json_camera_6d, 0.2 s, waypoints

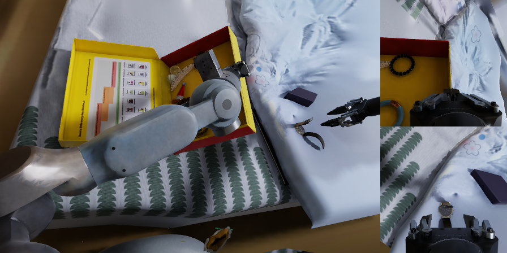R 443 -25 820, -53 22 82, 62 -56 55, 62. L 136 -179 727, 31 -47 83, 83 -29 -47, 2. Camera 718, 35 -43 -84
{"right": {"position": [0.443, -0.025, 0.820], "rotation": [-0.583, -0.796, -0.162, 0.620, -0.565, 0.545], "gripper": 0.062}, "left": {"position": [0.136, -0.179, 0.727], "rotation": [-0.464, -0.835, -0.297, 0.831, -0.294, -0.472], "gripper": 0.002}}

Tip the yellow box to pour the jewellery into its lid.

{"right": {"position": [0.443, -0.025, 0.820], "rotation": [-0.584, -0.796, -0.162, 0.620, -0.566, 0.544], "gripper": 0.063}, "left": {"position": [0.116, -0.189, 0.701], "rotation": [-0.554, -0.799, -0.235, 0.739, -0.341, -0.581], "gripper": 0.000}}
